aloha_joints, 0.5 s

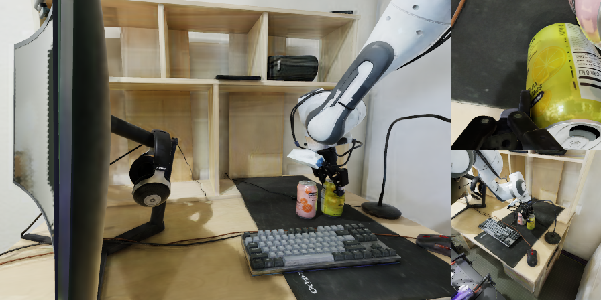R joints -14 37 12 -101 -40 135 105, 669 -95 95, 6 -34 -94, 99 16 0, 63. Camera 11 383 351, 98 -15 -16, -15 -99 0
[-0.239, 0.639, 0.210, -1.765, -0.702, 2.364, 1.829, 0.71]

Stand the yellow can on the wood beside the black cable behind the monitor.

[-0.211, 0.776, 0.233, -1.459, -0.752, 2.374, 1.378, 0.27]
